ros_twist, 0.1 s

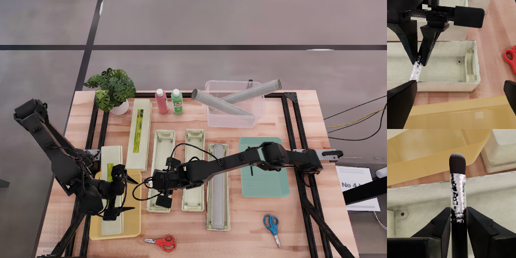R -83 148 74, 11 60 -79, 98 -19 -1, 13. L -142 228 151, -3 -72 -70, -100 4 0, 80. Camera -301 16 1025, 43 0 -90, 0 -100 0

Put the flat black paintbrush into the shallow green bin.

right_twist: {linear: {x: 0.001, y: -0.001, z: 0.011}, angular: {x: 0.00, y: 0.00, z: 0.00}}
right_gripper: {position: 0.000}
left_twist: {linear: {x: 0.000, y: 0.000, z: 0.000}, angular: {x: 0.00, y: 0.00, z: 0.00}}
left_gripper: {position: 0.080}
